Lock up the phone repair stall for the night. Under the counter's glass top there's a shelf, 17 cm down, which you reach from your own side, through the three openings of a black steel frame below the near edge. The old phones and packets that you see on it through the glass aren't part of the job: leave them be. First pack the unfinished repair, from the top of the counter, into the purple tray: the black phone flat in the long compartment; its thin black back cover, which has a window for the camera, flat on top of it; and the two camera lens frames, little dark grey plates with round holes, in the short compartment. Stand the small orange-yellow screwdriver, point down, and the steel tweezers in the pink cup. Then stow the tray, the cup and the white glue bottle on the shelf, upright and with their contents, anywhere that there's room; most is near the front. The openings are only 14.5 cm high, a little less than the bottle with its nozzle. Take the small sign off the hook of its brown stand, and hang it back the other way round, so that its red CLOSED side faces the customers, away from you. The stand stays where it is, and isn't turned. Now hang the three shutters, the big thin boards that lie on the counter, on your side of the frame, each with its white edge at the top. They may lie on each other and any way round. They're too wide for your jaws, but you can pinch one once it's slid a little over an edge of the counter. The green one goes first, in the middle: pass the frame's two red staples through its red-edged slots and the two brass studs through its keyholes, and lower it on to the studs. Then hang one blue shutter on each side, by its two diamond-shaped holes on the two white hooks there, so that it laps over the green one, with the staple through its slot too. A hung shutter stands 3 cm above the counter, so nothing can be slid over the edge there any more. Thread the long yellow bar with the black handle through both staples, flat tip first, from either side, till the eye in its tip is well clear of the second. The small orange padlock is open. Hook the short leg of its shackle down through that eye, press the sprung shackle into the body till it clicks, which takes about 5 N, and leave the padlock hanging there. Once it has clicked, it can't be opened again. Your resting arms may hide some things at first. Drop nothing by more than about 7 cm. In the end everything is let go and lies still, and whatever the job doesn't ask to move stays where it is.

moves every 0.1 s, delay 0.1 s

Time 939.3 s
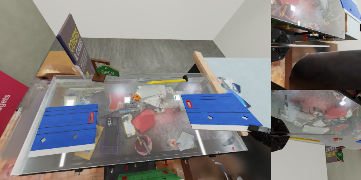C560 R611592268438540568478408534005e630491199 L500618221585551508508502400005e377534202

L508497505
L507498506499501499495
L506498504
L504497503
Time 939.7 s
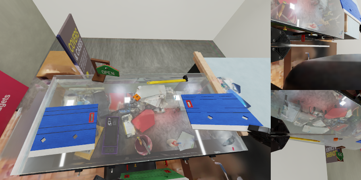C560 R611592268438540568478408534005e630491199 L502618223586551506507500400005e377537204

L502498500
L502498500
L502498500
L502498500
L502498500
L502498500
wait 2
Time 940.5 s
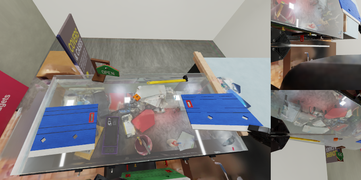C560 R611592268438540568478408534005e630491199 L503618224586550506507500400005e377537205

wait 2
L499500505
L498500511500499501495
L497500515
L498499516
L498500515
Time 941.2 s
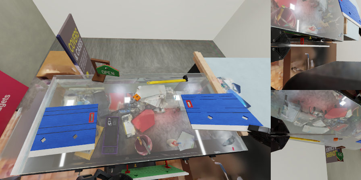C560 R611592268438540568478408534005e630491199 L503617228586551506508500400005e377537206

L498501514
L499501513
L499501512
L499501511
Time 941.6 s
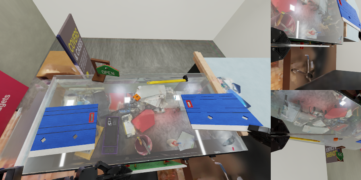C560 R611592268438540568478408534005e630491199 L502617233586551507508500400005e377538208

L498501510
L499501507
L499501503
hold
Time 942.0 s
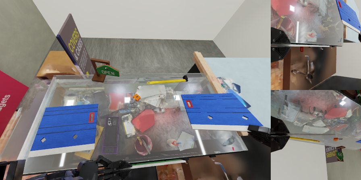C560 R611592268438540568478408534005e630491199 L502617236586551507508500400005e378539209

L499504501
L499506501
L499508500
L499509500
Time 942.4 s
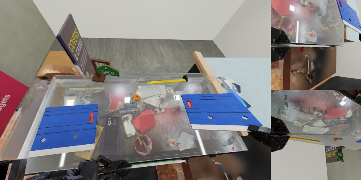C560 R611592268438540568478408534005e630491199 L502618236586551506507500400005e378539210

L499506500500500500525
L499503500500500500525
L499502499500500500522
L499502499500500501509
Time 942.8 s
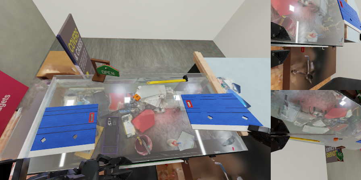C560 R611592268438540568478408534005e630491199 L502620237586550507507500400024e378540210

L499502499
L499502499
L498502500
L498502500
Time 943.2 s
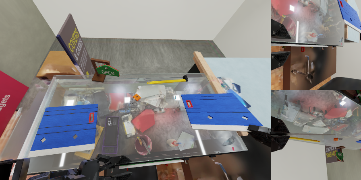C560 R611592268438540568478408534005e629491199 L502620236586551507507500400029e378539210

L498502500
L498502500
L498502500
L498502500
L499502500
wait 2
R500494489495500501496 L493487499
R500488477491500502496 L487474499
R502490482493500500496 L490479502
R501490480492500501496 L489486508502503502500
R499486472489499502496 L487486510503507504500
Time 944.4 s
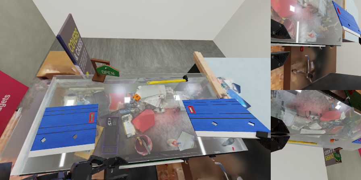C560 R611589261437545564480412543005e626486199 L498613236586551505506500400029e377533204

R501484469489499502496 L484485516506507505500
R501484469489499502496 L487492516506508506500
R500484468488498502496e487480511 L489499517506509507500
R501484468488498501496e487481513 L491500517507510506500
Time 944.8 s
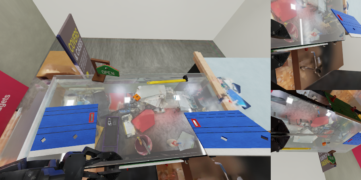C560 R610583248434552555483419556005e622479200 L493610240581558498493506400029e377529201

R500486467487498501496 L491500518507510506500
R498487466486498501496 L490501519507511507500
R498488471488498501496 L492501517507510506500
R496491470487497502496 L491501519507511507500
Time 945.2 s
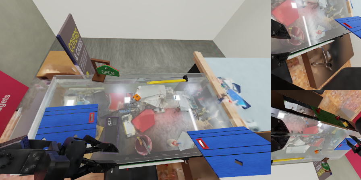C560 R609577235431559543482430569005e617473205 L489610246575566491478513403029e377531206

R494493467484497502496 L488502520507513508500
R496495478489498501496 L493500517506509505500
R493502482488499500496 L493500517507510505500
R489508479484499501496 L488502518508514508500
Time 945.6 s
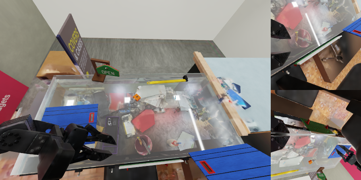C560 R607575224429564529481443580005e615471209 L484611252566573486462518409029e377534213

R485517481481499502496 L487501524509515509500
R484525488481500502496 L488501524509515509500
R483529496483501502496 L490501522508513508500
R485531500485501502496 L492500519507512507500
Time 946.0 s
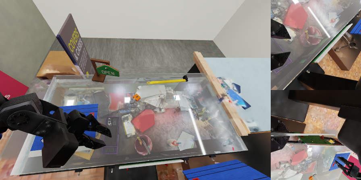C560 R602583220428568514482463591005e619473221 L478613260553583482441520422029e378536221

R487529501487501502496 L493500516506510506500
R489530504488501501496 L493500515506510505500
R489531507489502501496 L492501515505510506500
R489532508490502501496 L491501516505510506500
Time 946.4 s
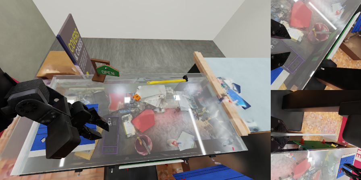C560 R597596222427569505486479597005e624483234 L475613266542589482428520433029e380537228

R489532508490502501496 L492500516506511506500
R490532510491502501496 L492501516506510506500
R490531510491502501496 L493501516506510506500e505495517
R490530510492502501496 L490501519507513507500e507494520
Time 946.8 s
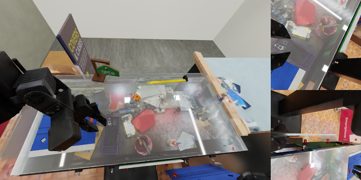C560 R593609228427568499491491599005e628494242 L471614272531594484418518446029e382538234

R490530509492502502496 L487501523508515509500
R494518504495501501496 L493500515505508505500
R497505499 L493501513505509505500
R500500498 L489502516506513508500
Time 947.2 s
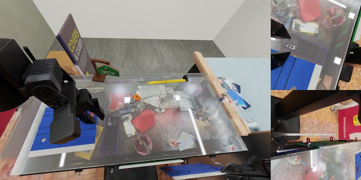C560 R590618231426567496494499600005e631503245 L466614279519597488409513462029e384536240

L494501513505509506500
L495501512504507504500
L493502511504508505500
L493501511504508505500
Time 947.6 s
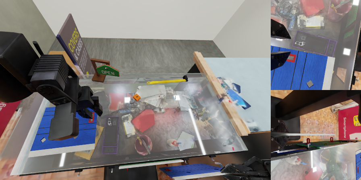C560 R590618231426567496493499600005e631503246 L463615284510599493404508475029e386536245

L496501508503507504500
L497501506502504502500
L498500504501503502500
L497501505502503502500
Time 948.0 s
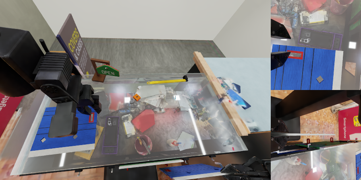C560 R590618231426567495493500600005e631503246 L461615287504600497402504483029e388536247

L497501506502505503500
L496501506502505503500
L497500506502504502500
L499500502
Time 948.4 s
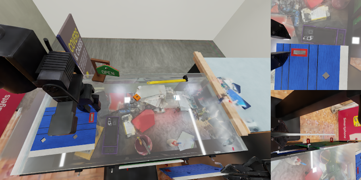C560 R590618231426567495493500600005e631503246 L459616290501600499401501489029e388536249

hold
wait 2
R500499505 L501508491
R501499511500500501496 L501514483
R501500514 L501518480
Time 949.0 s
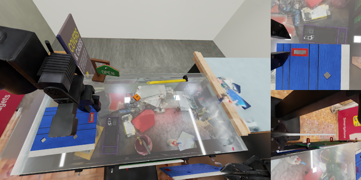C560 R590618232426567495493500600005e631503246 L459617289500600501401500490029e388536248

R500501514 L500517484
R498500513 L500517491
R499500512 L500515496
R499500507 L500510498
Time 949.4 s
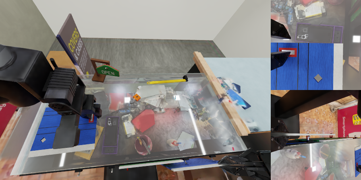C560 R590618238425566495493500600005e630503248 L459623284500600501401500490029e388538246

R500500506 L500504498
R500500506
R500500506
R500500502 L500501500500500500490
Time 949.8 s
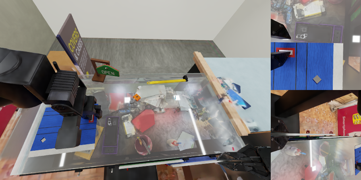C560 R590618241425566495493500600005e629504249 L459625284500600500401500490029e388539247

L500501500500500500490
L500501500500500500482
L500501499500500500484
L500501499500500500488
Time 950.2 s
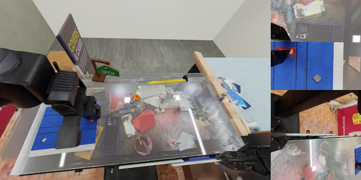C560 R590618241425566495493500600005e629504249 L459625284500600500401500490018e388539247

L500501499500500500491
L500501499500500500491
R500503500
R500506500
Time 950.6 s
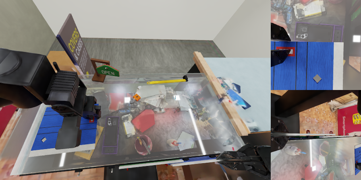C560 R590618241425566495493500600005e629504249 L459625284500600501400500490019e388539247

R499508500
R500508500
R500505501500500500526
R500503501500500500526
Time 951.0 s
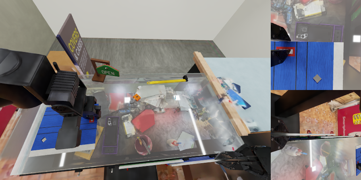C560 R589620241425566495493500600007e630506249 L459625284500600501400500490019e388539247

R500501500500500500521
R501501500500500500508
hold
hold
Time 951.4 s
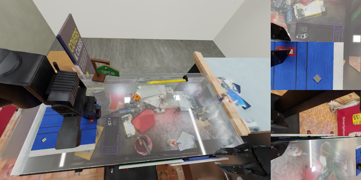C560 R589621241425566495493500600029e630506249 L459625284500600501400500490019e388539246

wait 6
R505486501 L499492495499498500490
R510472501 L497484491499496500490
R513466507501500501500 L495487488500493500490
R512467512501501504500 L494494485501490500490
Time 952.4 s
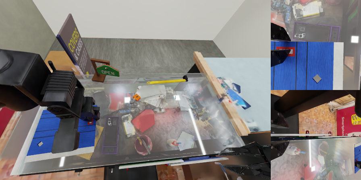C560 R592614242424565495493500600030e629503249 L459622281500600499401500486019e386538244

R513468515500501505500 L493499480500489500490
R509482509 L495500486500494500490
R511485512500499504500 L496501490500496500490
R513479518500499509500 L496502491500495500490
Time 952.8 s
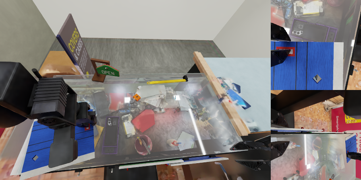C560 R595603247420560496494499600030e628501249 L457622275500600500403500474019e383538237

R517478523501499510500e523516458 L496503489500494500490
R512487513501500506500 L497502493500497500490
R501486520501501501500e504488479 L498504495
R492486527501501496500e492474496 L499505498500499500490
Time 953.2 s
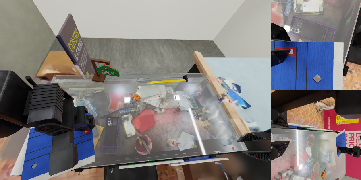C560 R600597253416554494493499600030e633504242 L456623272500600500405500469019e382538234

R489486527502500494500 L499506497
R491490521501499495500 L499505498
R495494512 L499502499
R495497508500500497500e497488492 L499500500500499500514
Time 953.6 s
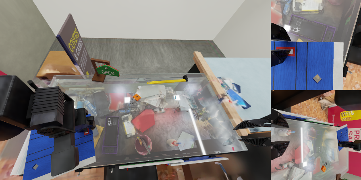C560 R597593263419559495493498600030e629495242 L456625271500600500405500468019e382538234

R493498508500500496500e497486488 L499500500500499500507
R492494512501500497500 L500500500500500500505
R494495510501500497500
R495497507
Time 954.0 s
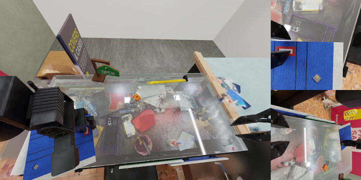C560 R595592266422563495493499600030e627491240 L455625271500600500405500468025e382538233

R495498506500500498500e497492495
R495498506500500497500e497492494
R494496508
R496497506
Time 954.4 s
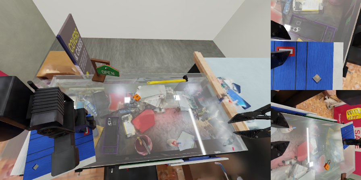C560 R593592268425566495493500600030e626488240 L455625271500600500405500468025e382538233

R498499502
hold
hold
hold
R497501504502496499515 L499485500
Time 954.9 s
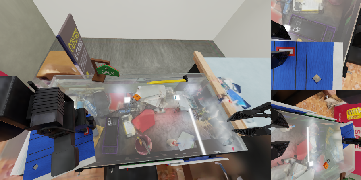C560 R592591269425566495493499600030e625487240 L455625271500600500405500468025e382538233

R495503507504491498515 L499470499500499500500
R496501508504493499512 L499477502
R494502510505490500505 L494489494505495494511
R491505511507485500500 L488493481507491488511
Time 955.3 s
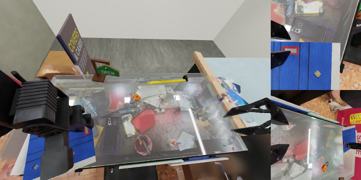C560 R591592271427567490483495598044e626489240 L456618271502600502406502467026e380535229

R488505517509483500500 L481495474507488487508
R489505517509483500500 L480498473507487488500
R489505517509482500500 L481500473507487488500
R489505516509482500500 L481500472506487487500
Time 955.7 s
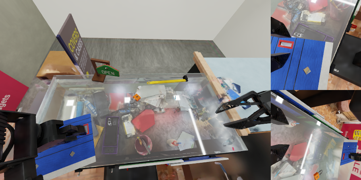C560 R586595277432570479456484588045e629496242 L450615262523596517415528455035e379527195

R489505517509483500500 L481500472506487487500
R489505517509483500500e508527505 L481499473506487488500
R489505516509483500500e506528507 L481499474506487488500e543487432
R488504517509483501500 L481500475507486488500e546492440
